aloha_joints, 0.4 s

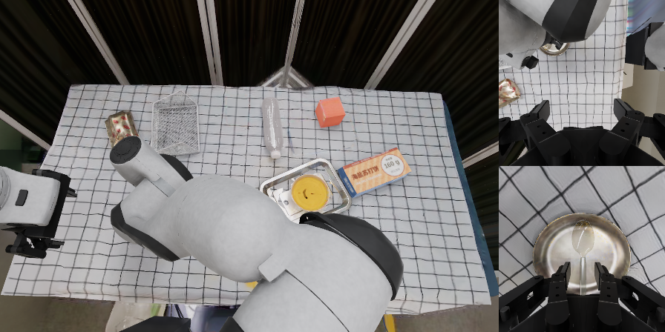R joints 37 38 11 -104 -10 132 -44, 418 199 32, -9 -11 -99, 80 -60 0, 34. L joints 5 -44 10 -154 7 111 55, 312 341 319, 3 1 -100, -100 1 -3, 85. Camera 226 -14 857, 37 1 -93, 4 -100 1
[0.094, -0.776, 0.167, -2.686, 0.126, 1.943, 0.967, 1.00, 0.647, 0.657, 0.190, -1.812, -0.179, 2.312, -0.776, 0.40]

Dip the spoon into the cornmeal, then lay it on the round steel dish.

[0.094, -0.774, 0.167, -2.686, 0.126, 1.943, 0.967, 1.00, 0.626, 0.495, 0.215, -1.855, -0.141, 2.190, -0.800, 0.65]
